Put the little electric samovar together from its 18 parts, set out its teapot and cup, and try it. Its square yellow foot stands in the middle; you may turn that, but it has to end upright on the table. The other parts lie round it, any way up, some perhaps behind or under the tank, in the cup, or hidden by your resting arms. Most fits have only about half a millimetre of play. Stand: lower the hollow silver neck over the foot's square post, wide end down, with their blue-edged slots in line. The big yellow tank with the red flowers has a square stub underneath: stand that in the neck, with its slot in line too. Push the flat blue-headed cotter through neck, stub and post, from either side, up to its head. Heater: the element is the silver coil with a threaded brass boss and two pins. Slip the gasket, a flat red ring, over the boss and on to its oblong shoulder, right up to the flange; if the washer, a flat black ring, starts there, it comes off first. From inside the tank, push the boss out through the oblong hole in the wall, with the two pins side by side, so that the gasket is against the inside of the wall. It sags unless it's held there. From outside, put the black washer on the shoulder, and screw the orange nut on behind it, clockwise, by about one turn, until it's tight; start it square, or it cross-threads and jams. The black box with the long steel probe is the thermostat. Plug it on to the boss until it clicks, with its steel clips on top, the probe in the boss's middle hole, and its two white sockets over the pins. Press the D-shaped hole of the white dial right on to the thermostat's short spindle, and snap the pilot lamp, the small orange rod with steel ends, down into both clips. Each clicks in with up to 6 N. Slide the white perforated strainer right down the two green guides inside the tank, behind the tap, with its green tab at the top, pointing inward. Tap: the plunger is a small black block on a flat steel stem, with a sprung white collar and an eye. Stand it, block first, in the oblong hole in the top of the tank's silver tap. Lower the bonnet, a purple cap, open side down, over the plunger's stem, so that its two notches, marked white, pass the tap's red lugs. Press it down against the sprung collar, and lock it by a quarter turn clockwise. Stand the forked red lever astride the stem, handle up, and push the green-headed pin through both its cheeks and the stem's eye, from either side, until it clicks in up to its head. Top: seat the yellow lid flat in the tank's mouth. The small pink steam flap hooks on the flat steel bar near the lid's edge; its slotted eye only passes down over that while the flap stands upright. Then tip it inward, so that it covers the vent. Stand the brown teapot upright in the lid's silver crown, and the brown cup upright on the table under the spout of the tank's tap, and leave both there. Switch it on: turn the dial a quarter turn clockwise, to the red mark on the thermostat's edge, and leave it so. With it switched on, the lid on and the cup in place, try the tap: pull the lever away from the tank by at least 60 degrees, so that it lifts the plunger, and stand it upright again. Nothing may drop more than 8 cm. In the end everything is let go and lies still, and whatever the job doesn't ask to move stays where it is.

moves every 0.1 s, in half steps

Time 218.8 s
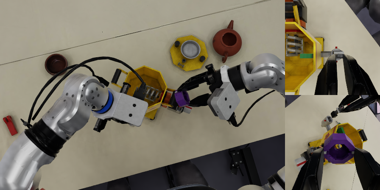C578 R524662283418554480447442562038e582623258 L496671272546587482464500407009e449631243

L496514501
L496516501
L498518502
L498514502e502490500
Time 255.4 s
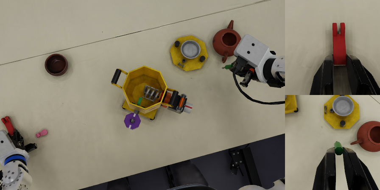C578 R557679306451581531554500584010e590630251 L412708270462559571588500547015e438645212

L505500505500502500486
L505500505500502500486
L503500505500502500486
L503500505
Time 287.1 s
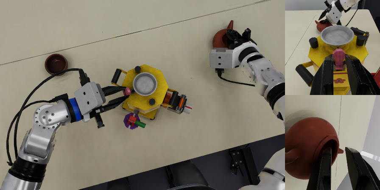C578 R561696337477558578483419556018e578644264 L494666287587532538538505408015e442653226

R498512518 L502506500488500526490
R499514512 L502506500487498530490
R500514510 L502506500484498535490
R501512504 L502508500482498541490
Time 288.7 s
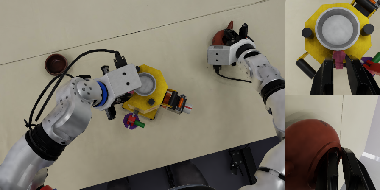C578 R561699339477559577483420557007e575646266 L495668288551582524536504407015e449635244

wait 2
R500490502 L500500500500500500514
R502480502 L500500500500500500508
R496458499502498500493 L496490499500500500505
R491442494502496500493 L489478502
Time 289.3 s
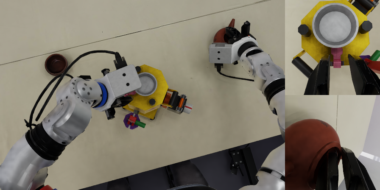C578 R561694339477559577483419557007e577643265 L495668287551583521536502407023e449635243

R466426478500484500493 L480466497501496494500
R443418462500472500493 L473458494498492489500
R420412447500462498493 L473460492488486471506
R408416438500454498493 L475464492480478454506
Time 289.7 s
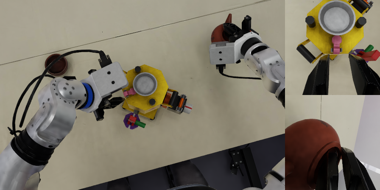C578 R553678333466559573476419554007e582633261 L490663285558579520542492410027e446634240

R399420432500450498493 L477470495473472440511
R395420431500448498493 L479470495472468436508
R389420429502446498493 L479470495470466434512
R389424428502444498493 L477468495470466434508
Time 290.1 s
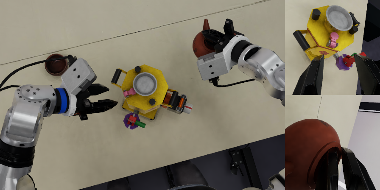C578 R535664321446560559461420545007e584627257 L485662284579557520550457425041e443639234

R388430423502444498493 L477466495470468434505
R386432423504442501493 L477466495472468436500
R383440418504440501493e478500524 L482468498479474448500
R382446416502440502493e470502532 L485472501486480462500
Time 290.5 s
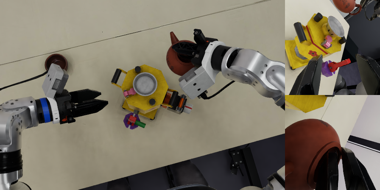C578 R516655308431561538446421529007e581624259 L481659282591532528542428445044e441643230

R383452418503442505493 L494478501495490478500
R387460421503444505493 L496484501500494492500
R415478442503458505493 L498488502
R438486457503468505493 L498490502
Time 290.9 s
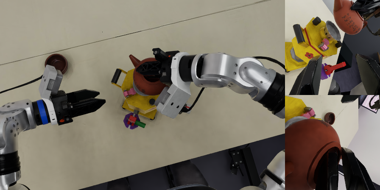C578 R499651295422561515440421512007e575624265 L480658283591527530540425448044e441644229

R468488480503484505493 L500492500
R481488492503492503493 L500492500
R492486500 L502492500
R492488500 L500496500
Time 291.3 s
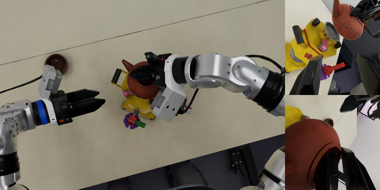C578 R496651293422561510439421508007e572625267 L480657283591527531540425447044e441644229

R494488501
R494488499
R496490499
R496494499
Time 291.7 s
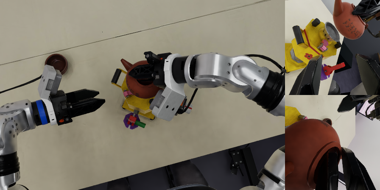C578 R496650293421560511440420507007e572625267 L480657283591527531540425447044e441643229

hold
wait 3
R500506500503500497493
R500514502504500493493
R502520502504500491493
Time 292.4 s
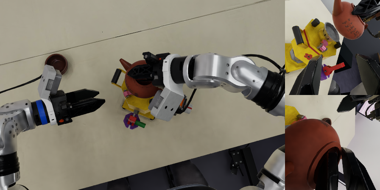C578 R495650293421561511440421506007e572624267 L480656283591527531540425447044e441643229

R502524502505500489493
R503518503504500493493
R502516500
R504516499
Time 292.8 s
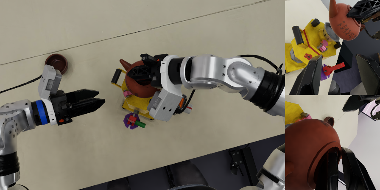C578 R495652293423563513437422503007e571625267 L480656283591527531540425447044e441643229

R502520498
R504520499
R504520501
R502520498
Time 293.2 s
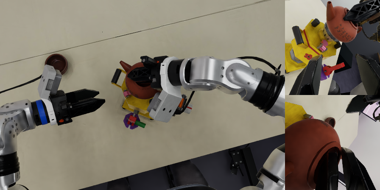C578 R495654293423563513437422503007e571625267 L480656283591527531540425447044e441643229

R504516501
R502512500
R502510498
R502508498
R504508499
R504508499
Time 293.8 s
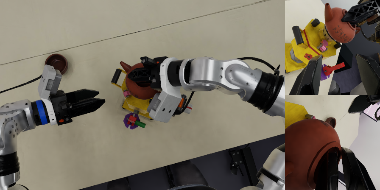C578 R495655293423563512437422503007e571626268 L480656283591527531540425447044e441643229

R502506500
R502504500
hold
hold
R500500500498502500514
